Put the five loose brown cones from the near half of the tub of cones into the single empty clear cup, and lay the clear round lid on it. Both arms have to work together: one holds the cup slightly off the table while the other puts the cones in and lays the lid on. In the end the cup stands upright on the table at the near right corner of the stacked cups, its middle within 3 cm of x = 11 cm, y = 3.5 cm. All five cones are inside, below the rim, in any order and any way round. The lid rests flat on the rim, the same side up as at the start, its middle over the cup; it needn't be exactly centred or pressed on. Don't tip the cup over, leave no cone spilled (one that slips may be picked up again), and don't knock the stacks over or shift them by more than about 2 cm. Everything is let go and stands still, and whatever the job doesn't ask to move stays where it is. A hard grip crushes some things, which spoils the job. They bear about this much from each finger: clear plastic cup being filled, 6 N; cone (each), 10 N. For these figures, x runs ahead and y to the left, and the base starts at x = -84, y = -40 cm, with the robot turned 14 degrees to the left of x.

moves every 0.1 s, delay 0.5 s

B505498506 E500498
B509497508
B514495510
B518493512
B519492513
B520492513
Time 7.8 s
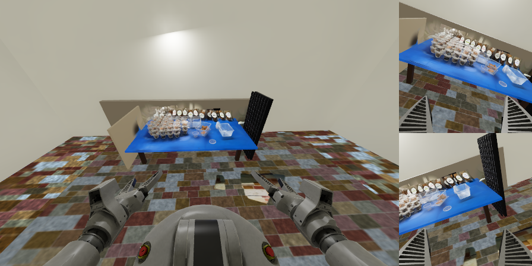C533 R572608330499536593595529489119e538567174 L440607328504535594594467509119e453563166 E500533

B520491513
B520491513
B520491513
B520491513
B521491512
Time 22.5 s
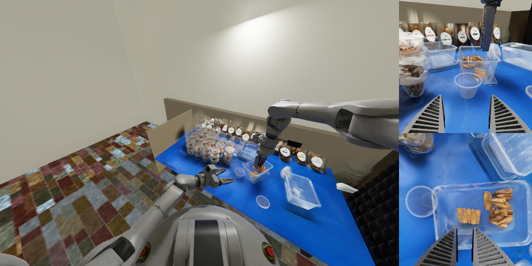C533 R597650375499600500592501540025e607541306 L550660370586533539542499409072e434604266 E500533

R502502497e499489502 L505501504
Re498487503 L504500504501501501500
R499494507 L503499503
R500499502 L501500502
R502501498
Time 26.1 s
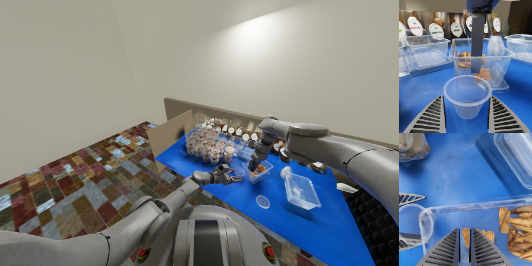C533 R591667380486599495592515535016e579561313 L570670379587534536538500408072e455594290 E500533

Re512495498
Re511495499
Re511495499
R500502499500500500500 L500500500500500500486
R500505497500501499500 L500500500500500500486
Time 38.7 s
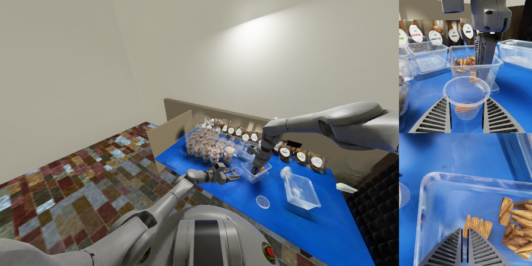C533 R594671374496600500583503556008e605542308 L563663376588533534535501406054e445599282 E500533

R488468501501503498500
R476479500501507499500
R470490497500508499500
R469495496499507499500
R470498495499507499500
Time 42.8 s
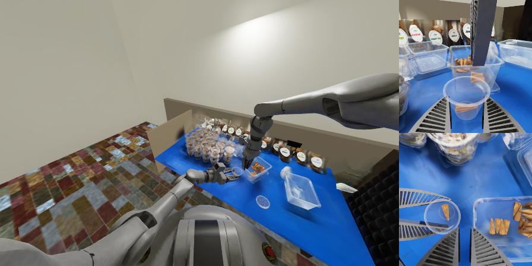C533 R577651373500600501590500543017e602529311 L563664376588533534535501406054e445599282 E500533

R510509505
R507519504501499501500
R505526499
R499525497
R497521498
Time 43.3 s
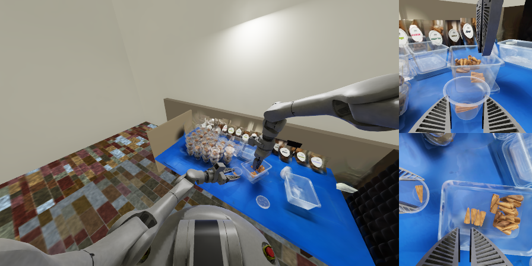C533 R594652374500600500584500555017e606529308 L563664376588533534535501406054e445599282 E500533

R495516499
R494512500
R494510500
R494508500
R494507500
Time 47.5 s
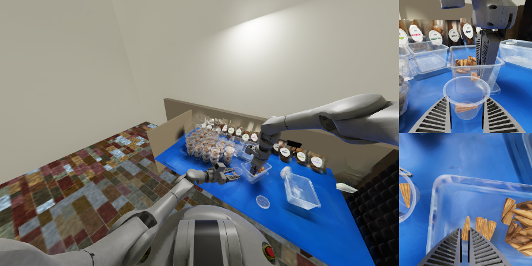C533 R592667373499600501583501556011e605538309 L563664375588533534535501406054e445599282 E500533

R473495495499508500500
R471497496499508499500
R469498495499508499500
R470499496499507499500
R481500497499504499500
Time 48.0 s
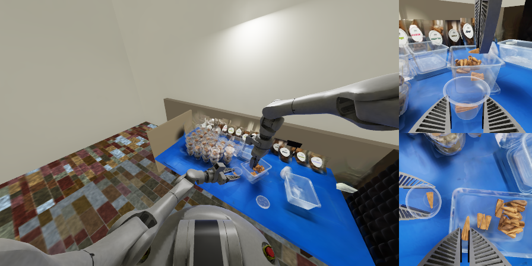C533 R584648373498600501586501550011e606529308 L563664375588533534535501406054e445599282 E500533

R484504498499503499500e490495506
R484507498500504499500e490495506
R486504503501503499500
R492506503
R498510501
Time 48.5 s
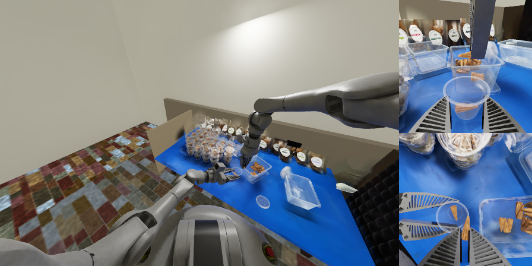C533 R570646372499600501592501539011e601529311 L563664375588533534535501406053e445599282 E500533

R501511499
R501510498
R500509499
R500508499
R501508499
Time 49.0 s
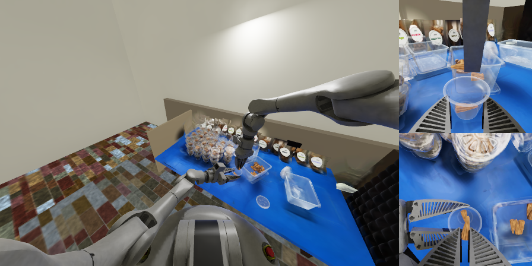C533 R564649372499600501594501534011e598529313 L563664375588533534535501406053e445599282 E500533

R501508499
R501506499e498498501
R501504499e498496501
R499499501
R498499501
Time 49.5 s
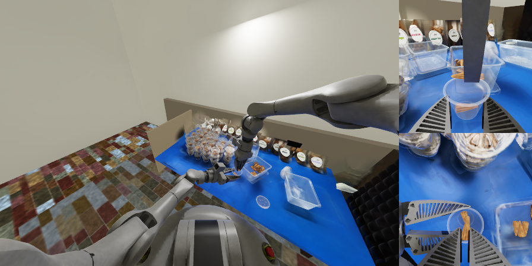C533 R564652372499600500594501534011e597530314 L563664375588533534535501406053e445599282 E500533

hold
hold
hold
hold
hold
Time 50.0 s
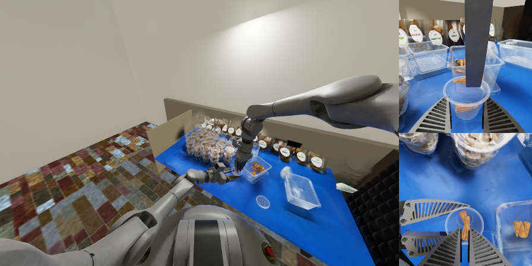C533 R564654371500600500594500534011e596530314 L563664375588533534535501406053e445599282 E500533

R500505501
R500511501
R500515500
R501517498
R501512498500500500508
R501506498500500500508
R502503499500500500505
R503502499
R503502499
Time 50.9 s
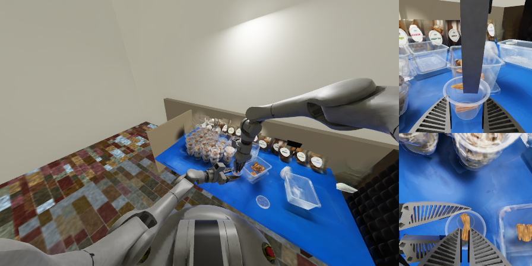C533 R564657372499600501594500534011e596532314 L563664375588533534535501406053e445599282 E500533

R502502499
R503490500
R503477500
R510475503
R518480507
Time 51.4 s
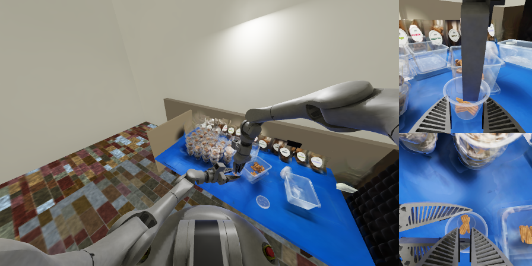C533 R563659372499600501594501534018e596533314 L563664375588533534535501406053e445599282 E500533

R528489509
R534495511
R532498509
R532500508
R534501508
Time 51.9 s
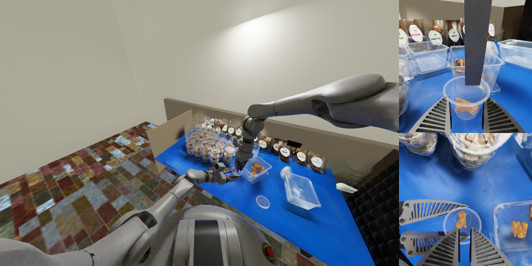C533 R566653372499600501594500535018e598530313 L563664375588533534535501406053e445599282 E500533

R533501507
R532503507
R532505509499501500500
R520504507
R508514504
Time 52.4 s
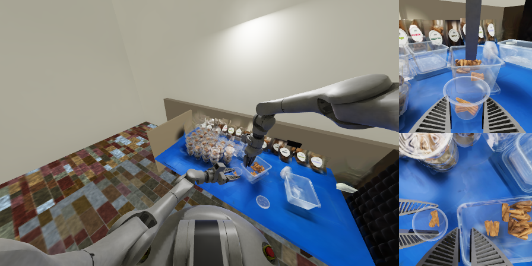C533 R582650378499600502594500535018e599530313 L563664375588533534535501406053e445599282 E500533

R505524502
R503528499
R497525497
R495520497
R495515498
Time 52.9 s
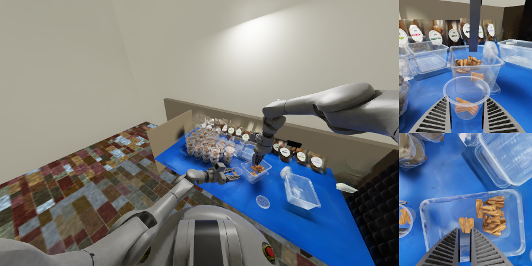C533 R596652382499600501594500534018e598534313 L563664375588533534535501406053e445599282 E500533

R494512499
R493510499
R494508499
R495506499
R494506499
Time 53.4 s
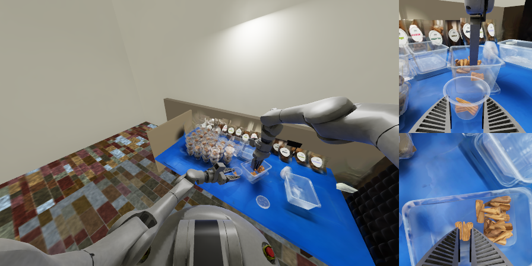C533 R597662381500600500594500534018e596541313 L563664375588533534535501406053e445599282 E500533

R494506499
R494506499
R494505499
R495503500
R497501500
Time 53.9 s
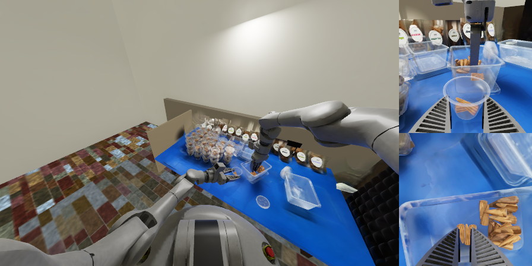C533 R596666381500600500594500534018e595544313 L563664375588533534535501406053e445599282 E500533

R496501500
R497500501
R497500501
R498500500
hold
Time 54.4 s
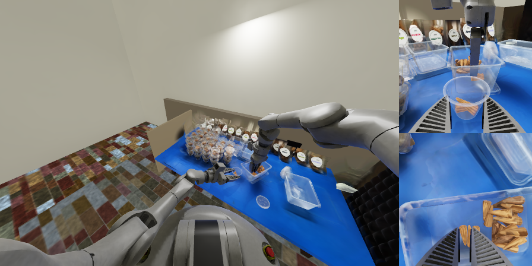C533 R595668380500600500594500534018e595545313 L563664375588533534535501406053e445599282 E500533

hold
hold
hold
R498502500
R497505499
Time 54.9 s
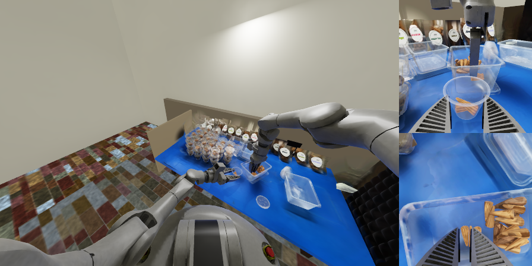C533 R594668380500600500594500534018e595545313 L563664375588533534535501406053e445599282 E500533

R497507498
R497508497
R496507497
R496507497
R497507497
R498507498
R498504498500499500492
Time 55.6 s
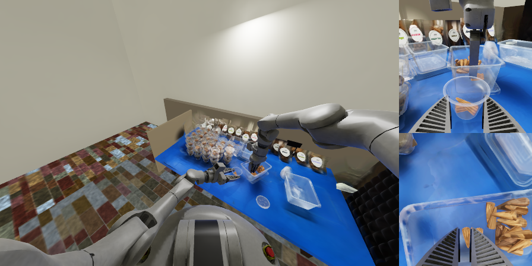C533 R594670380500600501594500534018e594546313 L563664375588533534535501406053e445599282 E500533

R498502499500499500492
hold
hold
hold
hold
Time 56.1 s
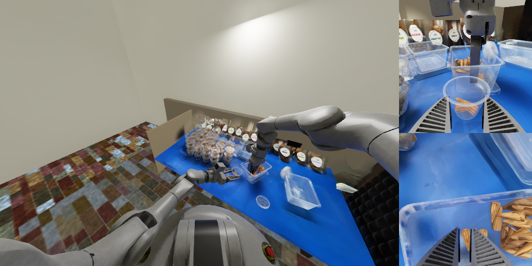C533 R593672379500600501594500534016e594547313 L563664375588533534535501406053e445599282 E500533

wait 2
R501490500
R501480500
R502467500
R502459500
R500456501
R499457501
R488469499
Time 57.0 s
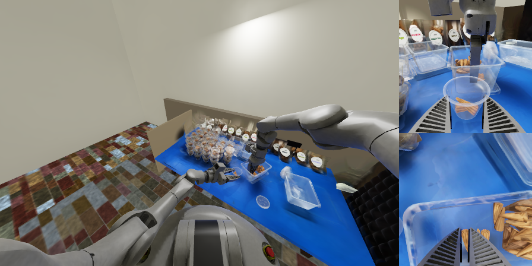C533 R592669379499600501594501535011e596543313 L563664375588533534535501406053e445599282 E500533

R477479498
R469489495
R466494495
R467496494
R468497494
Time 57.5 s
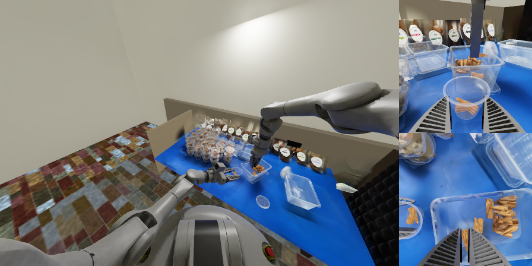C533 R589651379499600501594500535011e599532312 L563664375588533534535501406053e445599282 E500533

R470497495
R473497496
R485498498
R489504499
R489509499
